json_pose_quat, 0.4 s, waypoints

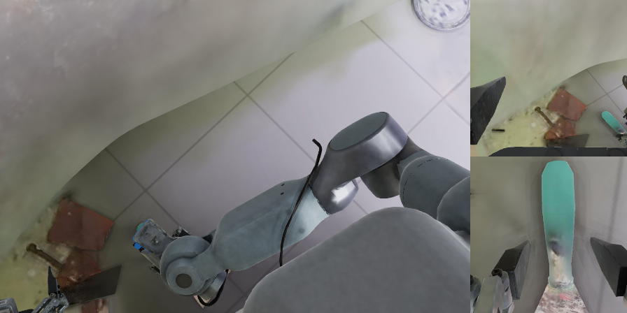R 255 141 20, 24 10 -96, 38 -93 0, 58. L 296 335 393, 77 -20 -60, -27 -96 -3, 101. Camera 115 60 1445, 16 -9 -98, -51 -86 0
{"right": {"position": [0.255, 0.141, 0.020], "rotation": [0.028, -0.972, -0.191, -0.131], "gripper": 0.058}, "left": {"position": [0.296, 0.335, 0.393], "rotation": [0.048, 0.885, -0.127, 0.444], "gripper": 0.101}}

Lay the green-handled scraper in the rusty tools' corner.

{"right": {"position": [0.245, 0.131, 0.075], "rotation": [0.029, -0.972, -0.191, -0.131], "gripper": 0.059}}
